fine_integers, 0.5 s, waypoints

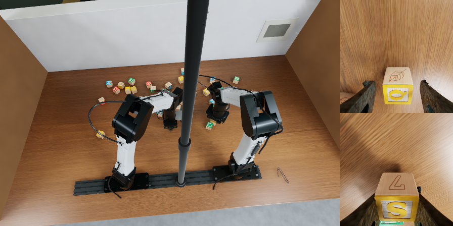R 276 -207 36, 1 1 -100, -60 -80 -1, 29. L 281 28 27, 0 0 -100, -100 -1 0, 55. Camera -172 47 920, 51 -2 -86, -8 -100 -2
27621,-20698,3605,-29649,9977,-36,2942,28068,2781,2702,22308,-22104,32,5512

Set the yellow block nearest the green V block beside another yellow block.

28523,-17039,9031,-30953,4082,-437,1246,31857,4998,9990,22501,-22319,1293,5638
